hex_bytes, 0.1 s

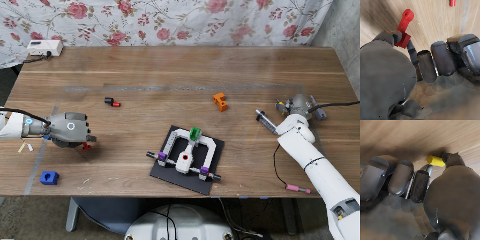R 419 856 634, -16 86 49, -94 2 -34, 26, tips -51 -136 238, -49 -170 238, -18 -133 140, 0 -134 138, 15 -145 126. L -322 778 421, -7 93 36, 90 -10 42, 8, tips -56 154 214, -58 172 215, -27 150 121, -12 153 121, 8 162 108. Camera 866, 0 84 55, 100 0 0

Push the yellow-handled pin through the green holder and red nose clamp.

7FB8047FF800800800FFF8337A17DD8248587DA800800800800800800800800800800800800800800800FFF800800800800800800800800800800800800800800800
